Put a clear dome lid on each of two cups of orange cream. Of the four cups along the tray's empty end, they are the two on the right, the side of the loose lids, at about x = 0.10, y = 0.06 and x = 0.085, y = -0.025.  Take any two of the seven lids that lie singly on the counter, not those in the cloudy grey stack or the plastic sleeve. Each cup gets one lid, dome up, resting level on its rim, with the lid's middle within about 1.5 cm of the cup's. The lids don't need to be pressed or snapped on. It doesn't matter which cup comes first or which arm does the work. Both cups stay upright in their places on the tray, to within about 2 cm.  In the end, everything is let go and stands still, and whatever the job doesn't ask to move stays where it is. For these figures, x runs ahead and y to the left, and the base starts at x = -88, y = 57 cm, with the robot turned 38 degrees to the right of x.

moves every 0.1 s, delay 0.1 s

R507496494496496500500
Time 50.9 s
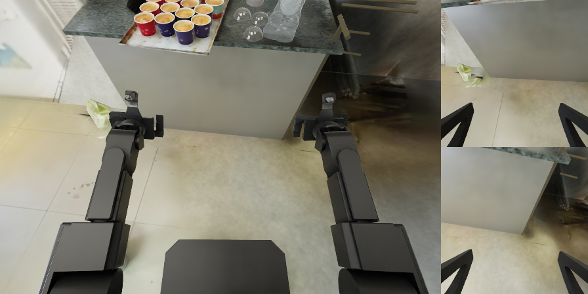C560 R576629350508554584599489498099e584605232 L439628352492552585599514501099e432607234

R515494489492492499500 L502499499
R531485484489487496500 L502499499
R536484480484483495500
R538483479483482494500
R536482482484482495500
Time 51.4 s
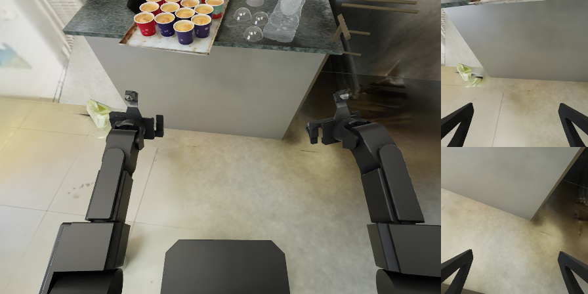C560 R585627340488574567596491527099e599599232 L439628352492552585599514501099e432607234

R535480486485482496500
R537481488484482496500
R537488487485486495500
R533492488487488495500
R522495489490492498500
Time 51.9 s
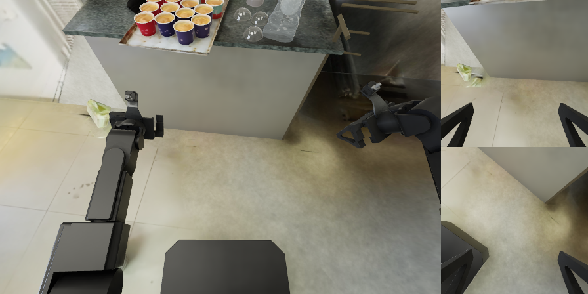C560 R598618331474588540581498558099e619584235 L439628352492552585599514501099e432607234

R520496493494497498500
R511498496497499499500e514484501
R505500499e510488501
R504501500
R501500502
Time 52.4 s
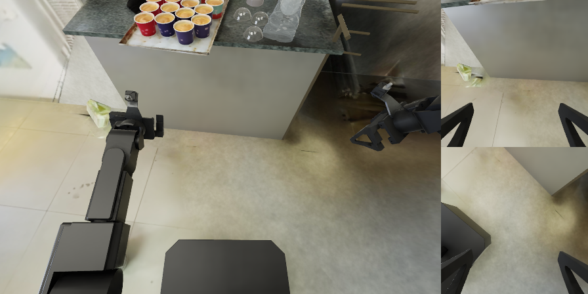C560 R603617328474591534579500561099e626577236 L439628352492552585599514501099e432607234

R501499502
R502499502
R502499502
hold
hold
B505499502
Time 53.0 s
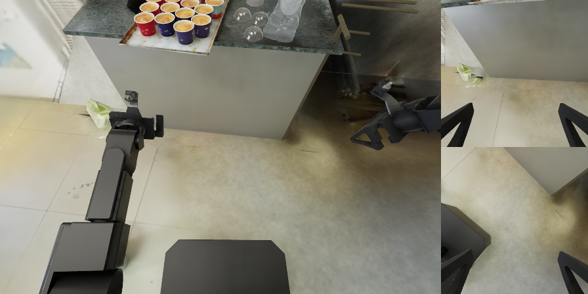C560 R603617329475591534580500561099e626577238 L439628352492552585599514501099e433607234

B510498505
B514497507
B518495508
B520495509
B520494509
B520495509
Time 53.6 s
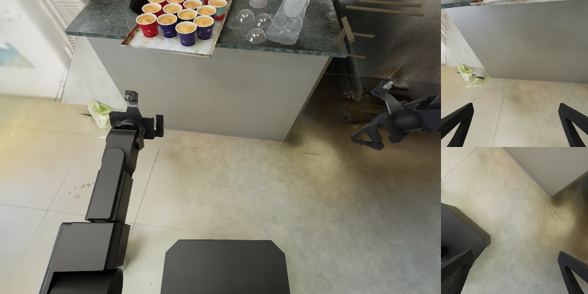C560 R603617329475591534580500561099e626577237 L439627352492552585599514501099e432607234

B520495509
B520495509
B520495509
B520494509
B520494509
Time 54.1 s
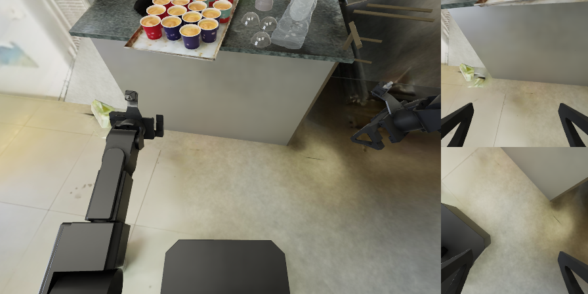C560 R603617329475591534580500561099e626577237 L439627352492552585599514501099e432607234

B520494509
B520494509
B520495509
B520495509
B520495509
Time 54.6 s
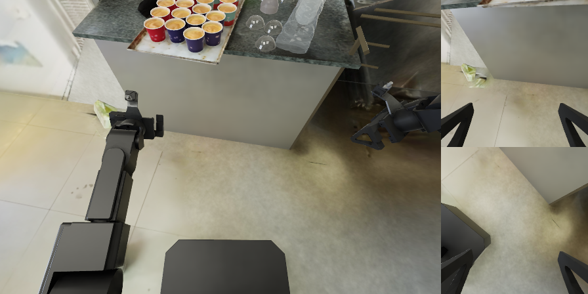C560 R603617329475591534580500561099e626577237 L439627352492552585599514501099e433607234

B520495509
B520494509
B520494509
B520494509
B520494509
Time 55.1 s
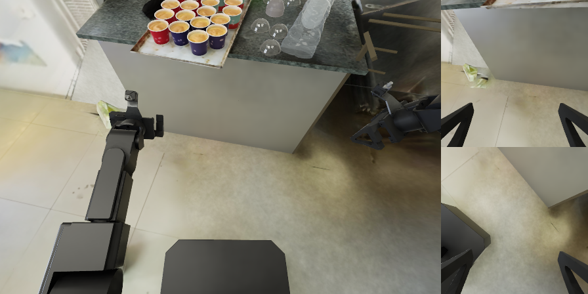C560 R603617329475591534580500561099e626577237 L439627352492552585599514501099e432607234

B520495509
B519495509
B519495510
B519495509
B520494509
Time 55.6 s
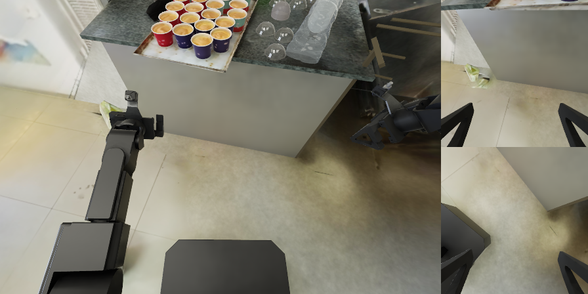C560 R603617329475591534580500561099e626577237 L439627352492552585599514501099e433607234

B520494509
B520494509
B520494509
B520495509
B520495509
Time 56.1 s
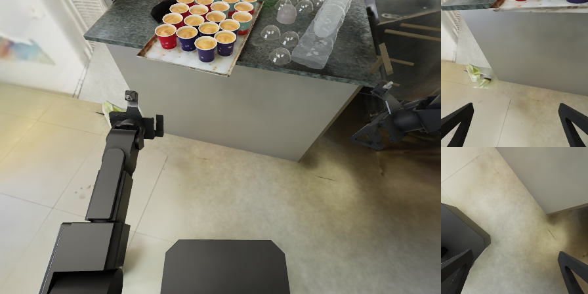C560 R603617329475591534580500561099e626577237 L439627352492552585599514501099e432607234

B520495509
B520494509
B520494509
B520494509
B520494509
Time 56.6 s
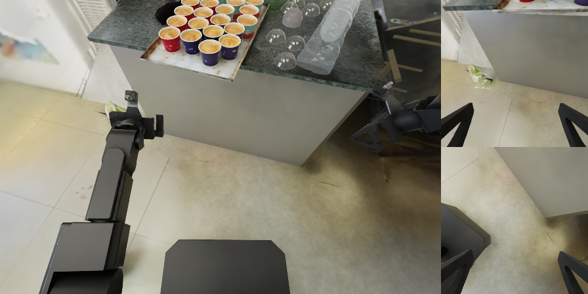C560 R603617329475591534580500561099e626577237 L439627352492552585599514501099e432607234

B519495509
B519495509
B519495509
B520494509
B520494509
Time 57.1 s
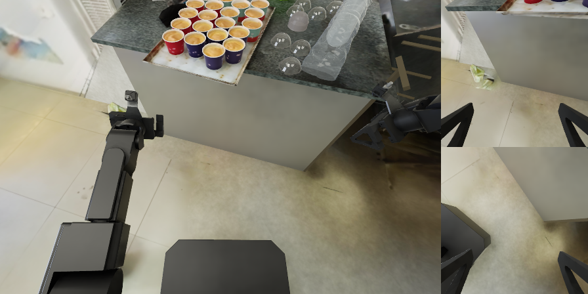C560 R603617329475591534580500561099e626577237 L439627352492552585599514501099e432607234

B520494509
B520494509
B520495510
B520495509
B520495509
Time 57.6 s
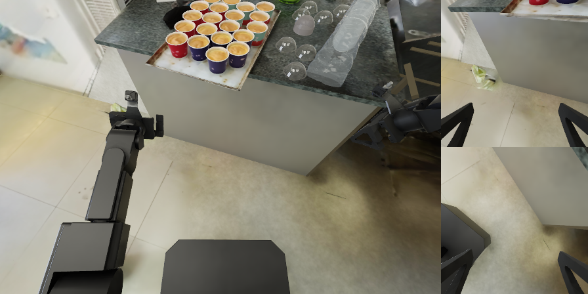C560 R603617329475591534580500561099e626577237 L439627352492552585599514501099e433607234

B520494509
B519494509
B519494509
B519494509
B520495509
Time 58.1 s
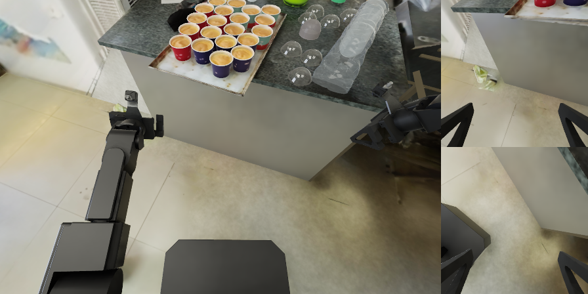C560 R603617329475591534580500561099e626577237 L439627352492552585599514501099e432607234

B520495509
B520495509
B520495509
B520495510
B520495510
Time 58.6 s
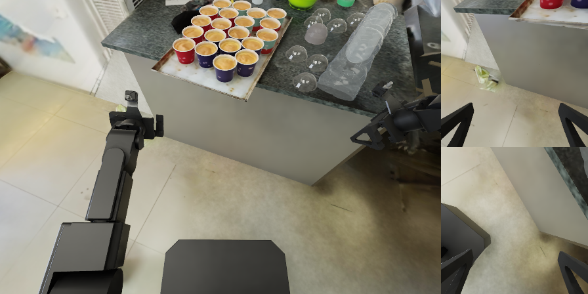C560 R603617329475591534580500561099e626577237 L439627352492552585599514501099e432607234

B520495509
B520495509
B520495509
B520495509
B520495509
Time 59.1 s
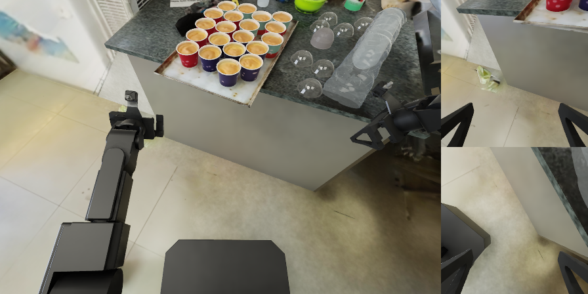C560 R603617329475591534580500561099e626577237 L439627352492552585599514501099e432607234

B520495509
B520496509
B520496509
B520496509
B520496509
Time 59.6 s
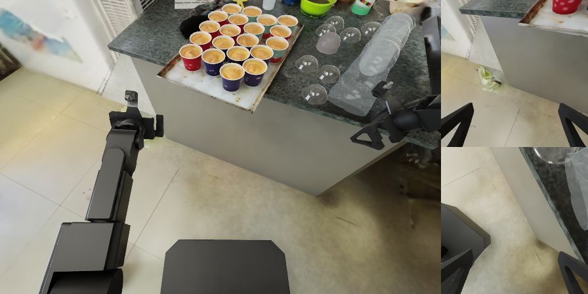C560 R603617329475591534580500561099e626577237 L439627352492552585599514501099e432607234

B520496509
B520496509
B520496509
B520496510
B520496510
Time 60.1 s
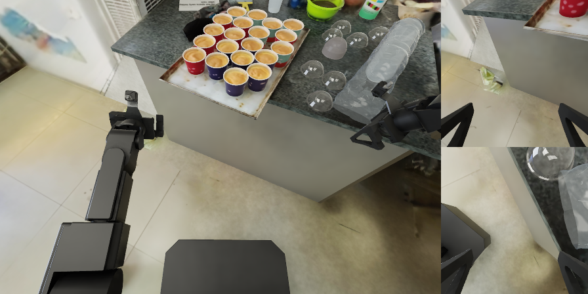C560 R603617329475591534580500561099e626577237 L439627352492552585599514501099e432607234

B520496510
B520496509
B520496509
B520496509
B520496509
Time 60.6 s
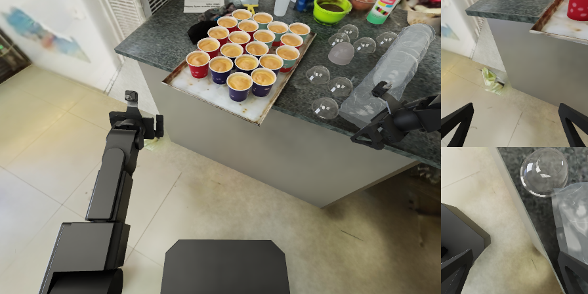C560 R603617329475591534580500561099e626577237 L439627352492552585599514501099e432607234

B520496509
B520496509
B520496509
B520496509
B520496509
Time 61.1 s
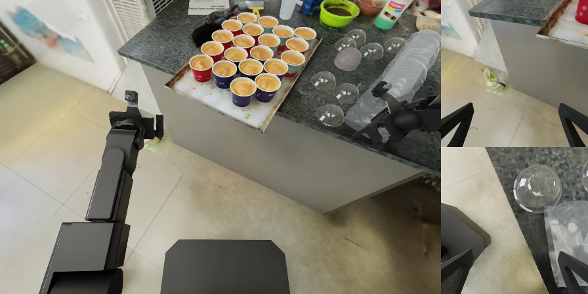C560 R603617329475591534580500561099e626577237 L439627352492552585599514501099e432607234

B520496509
B520496509
B520496509
B520496509
B520496509
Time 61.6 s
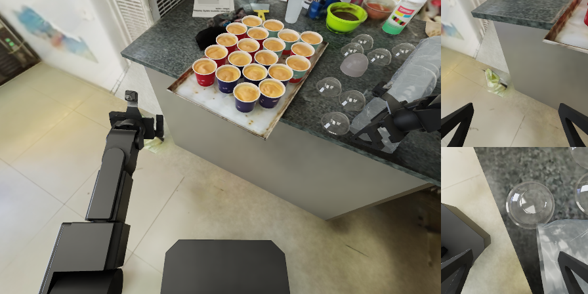C560 R603617329475591534580500561099e626577237 L439627352492552585599514501099e432607234

B520496509
B520496509
B520496509
B520496510
B520496509
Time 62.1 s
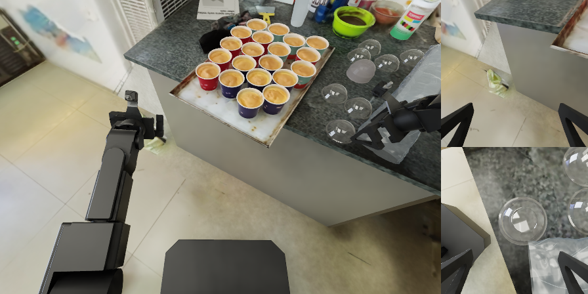C560 R603617329475591534580500561099e626577236 L439627352492552585599514501099e432607234

B520496509
B516497506
B511498504
B506499502
hold
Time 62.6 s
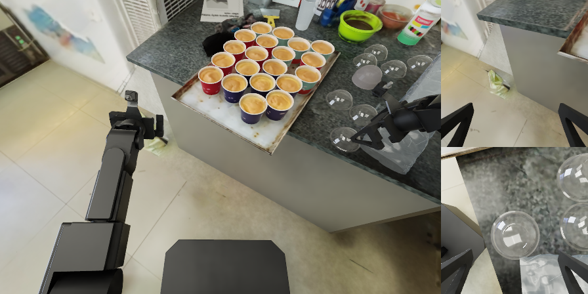C560 R603617329475591534580500561099e626577236 L439627352492552585599514501099e432607233

hold
hold
R497508503
R494516506
R493525506
R488530505
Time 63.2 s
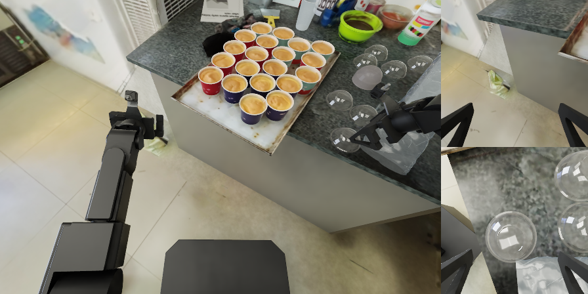C560 R603623331475590535580499560099e625578238 L439627352492552585599514501099e432607234

R492527502
R495523501e496503505
R497515502
R498511500
R498505501500499500495
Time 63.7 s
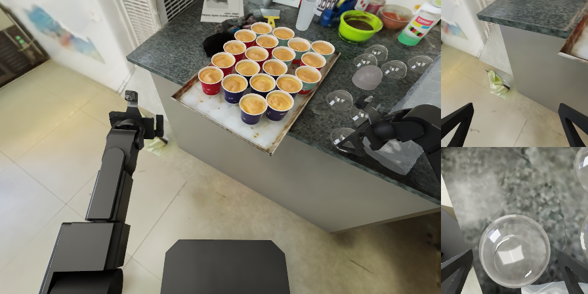C560 R602631331475591534580500560099e623580239 L439627352492552585599514501099e432607234

R497502501500499500495
R497501502500499500494
R497500502500500500494
R497501502500500500494
R496501501500499500494
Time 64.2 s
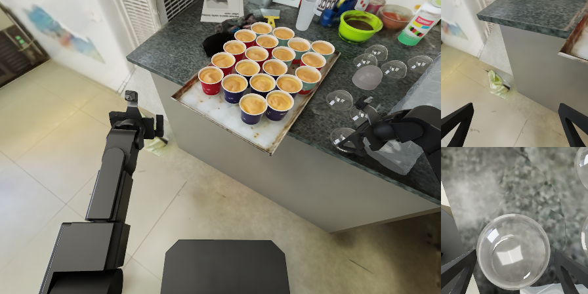C560 R602631331474591534580500560088e623580239 L439627352492552585599514501099e432607234

R496501501500499500494
R497500501500500500494
R499500500500500500494
R499500500500500500494
R500500500500500500494
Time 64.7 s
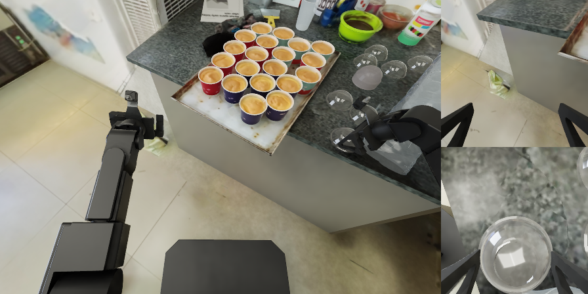C560 R601631331474591534579500561079e622580240 L439627352492552585599514501099e432607234

R500500500500500500494
R500500500500500500495
R500500500500500500507
hold
hold
